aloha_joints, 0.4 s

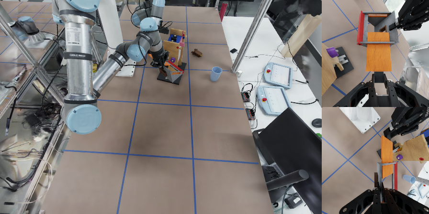R joints 49 -91 139 -86 118 -75, 381 -346 316, 21 21 -95, 69 66 30, 7. L joints -24 -147 -96 -104 -121 -45, 289 -174 287, -16 -53 -83, -61 -61 51, 30. Camera 414 -1141 1008, -3 58 -82, 100 6 0
[-0.418, -2.562, -1.684, -1.809, -2.118, -0.790, 0.35, 0.859, -1.586, 2.429, -1.494, 2.066, -1.316, 0.08]

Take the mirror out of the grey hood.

[-0.394, -2.515, -1.756, -1.787, -2.099, -0.797, 0.00, 0.859, -1.586, 2.429, -1.494, 2.066, -1.316, 0.00]
